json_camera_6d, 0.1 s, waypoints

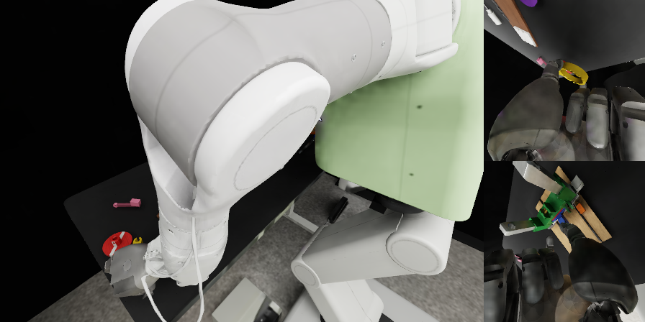R 10 -81 893, -52 28 81, 75 -31 59, 28, tips -46 -78 197, -43 -113 197, -24 -79 96, -4 -83 91, 16 -88 80. L -247 240 527, -28 46 84, -82 33 -46, 61, tips -51 61 200, -51 135 200, -25 76 99, -5 79 94, 14 82 85. Camera 564, 0 -82 -57
{"right": {"position": [0.010, -0.081, 0.893], "rotation": [-0.413, -0.910, 0.044, 0.746, -0.310, 0.589], "gripper": 0.028, "thumb": [-0.046, -0.078, 0.197], "index": [-0.043, -0.113, 0.197], "middle": [-0.024, -0.079, 0.096], "ring": [-0.004, -0.083, 0.091], "little": [0.016, -0.088, 0.080]}, "left": {"position": [-0.247, 0.240, 0.527], "rotation": [0.492, 0.822, -0.285, -0.824, 0.334, -0.457], "gripper": 0.061, "thumb": [-0.051, 0.061, 0.200], "index": [-0.051, 0.135, 0.200], "middle": [-0.025, 0.076, 0.099], "ring": [-0.005, 0.079, 0.094], "little": [0.014, 0.082, 0.085]}}

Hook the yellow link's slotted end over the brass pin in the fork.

{"right": {"position": [0.031, -0.135, 0.892], "rotation": [-0.356, -0.915, -0.192, 0.706, -0.398, 0.586], "gripper": 0.030, "thumb": [-0.046, -0.078, 0.197], "index": [-0.043, -0.112, 0.197], "middle": [-0.024, -0.079, 0.096], "ring": [-0.004, -0.083, 0.091], "little": [0.016, -0.088, 0.080]}, "left": {"position": [-0.247, 0.240, 0.527], "rotation": [0.492, 0.822, -0.287, -0.824, 0.333, -0.458], "gripper": 0.018, "thumb": [-0.051, 0.060, 0.200], "index": [-0.052, 0.135, 0.200], "middle": [-0.025, 0.076, 0.099], "ring": [-0.005, 0.079, 0.094], "little": [0.014, 0.082, 0.085]}}
